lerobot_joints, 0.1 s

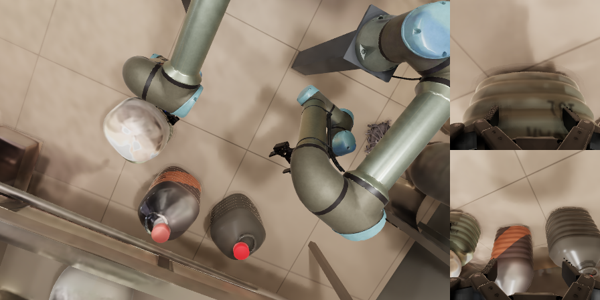R joints 256 -6 127 -255 -99 9, -479 -282 458, -62 30 -72, -43 -90 0, 88. L joints 269 27 70 -218 -105 23, -548 253 119, -49 26 -83, -47 -88 0, 87. Camera -314 85 1531, -18 -14 -97, 43 -90 5
{"right_j1.pos": 255.7, "right_j2.pos": -6.2, "right_j3.pos": 127.4, "right_j4.pos": -254.7, "right_j5.pos": -98.6, "right_j6.pos": 9.1, "right_grip.pos": 100, "left_j1.pos": 268.6, "left_j2.pos": 26.8, "left_j3.pos": 70.3, "left_j4.pos": -218.0, "left_j5.pos": -105.2, "left_j6.pos": 23.1, "left_grip.pos": 100}

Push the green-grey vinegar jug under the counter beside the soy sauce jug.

{"right_j1.pos": 255.7, "right_j2.pos": -6.2, "right_j3.pos": 127.4, "right_j4.pos": -254.7, "right_j5.pos": -98.6, "right_j6.pos": 9.1, "right_grip.pos": 100, "left_j1.pos": 267.8, "left_j2.pos": 26.1, "left_j3.pos": 69.9, "left_j4.pos": -218.9, "left_j5.pos": -105.0, "left_j6.pos": 21.7, "left_grip.pos": 99}
